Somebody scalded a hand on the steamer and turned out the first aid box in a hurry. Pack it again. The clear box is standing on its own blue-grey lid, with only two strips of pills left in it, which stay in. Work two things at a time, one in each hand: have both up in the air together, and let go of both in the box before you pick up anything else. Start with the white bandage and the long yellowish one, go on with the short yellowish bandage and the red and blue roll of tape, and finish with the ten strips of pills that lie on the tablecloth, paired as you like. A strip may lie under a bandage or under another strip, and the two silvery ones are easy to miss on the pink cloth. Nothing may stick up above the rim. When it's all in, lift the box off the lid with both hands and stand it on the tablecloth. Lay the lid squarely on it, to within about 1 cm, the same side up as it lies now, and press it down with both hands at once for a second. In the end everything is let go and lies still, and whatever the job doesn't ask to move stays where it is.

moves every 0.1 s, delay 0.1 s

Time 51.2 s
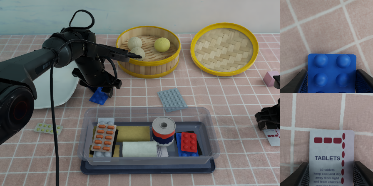C546 R586631343498596529599499512043 L471631376513596525592497462046

R497507495497500500460 L499507497498500501460
R498507495497500500460 L499507497499500501460
R498496495 L499496497
R498485495 L499486497
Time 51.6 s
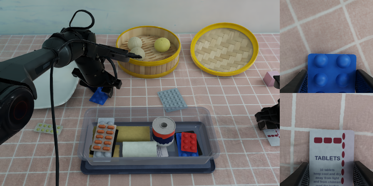C546 R586631343498596529599499512043 L471631376513596525592497462046

R498468495 L499468497
R499451497 L499451497
R500455502 L500456500
R501466506504499499490 L500468501
